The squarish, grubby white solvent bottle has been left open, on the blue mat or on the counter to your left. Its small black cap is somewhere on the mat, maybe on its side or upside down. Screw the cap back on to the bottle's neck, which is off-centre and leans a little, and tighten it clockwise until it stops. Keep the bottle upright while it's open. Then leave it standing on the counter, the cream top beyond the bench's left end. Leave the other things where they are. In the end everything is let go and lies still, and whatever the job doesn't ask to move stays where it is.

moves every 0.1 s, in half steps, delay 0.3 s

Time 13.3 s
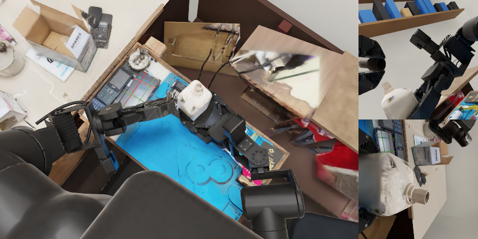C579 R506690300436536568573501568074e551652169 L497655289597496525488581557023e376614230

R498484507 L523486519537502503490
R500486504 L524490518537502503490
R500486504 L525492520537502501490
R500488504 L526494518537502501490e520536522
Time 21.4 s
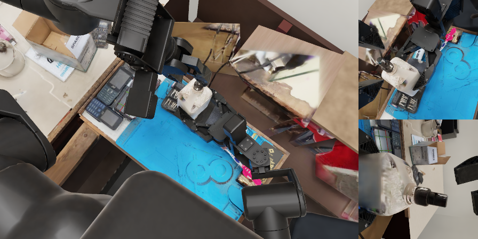C579 R506688300436534569573500568074e553652169 L508653300533595498408532522055e407562312

L515496505494478528500
L510496503498488516500
L510498505499490513500
L507500502495482521500
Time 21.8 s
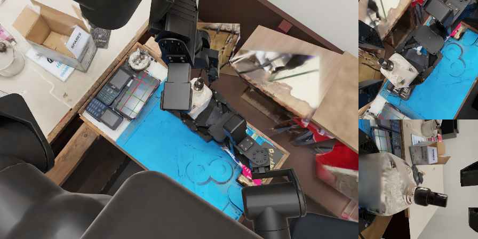C579 R506688300436534569573500568074e553652169 L509653301512599495401512504055e423554316

L510498505498486516500
L510496503498488518500
L510496503497482525500
L511498502500488515500
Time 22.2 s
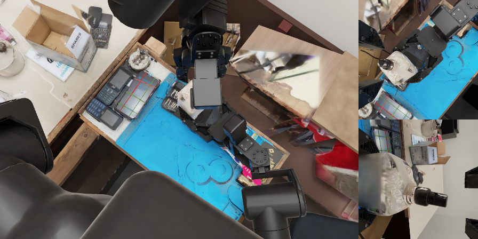C579 R506688300436534569573500568074e553652169 L511653301499600494400499494055e435550316

L507500502501496504500
hold
hold
hold
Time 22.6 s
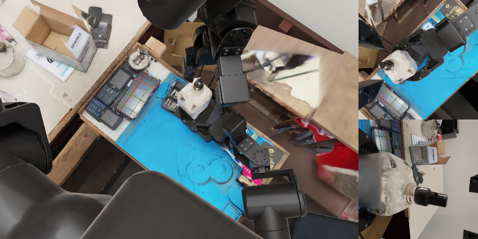C579 R506688300436534569573500568074e553652169 L512653301491599493401490487055e442549316

L496518500500500500493
L493534498500500500493
L488540496499500503495
L490532497
L493526498
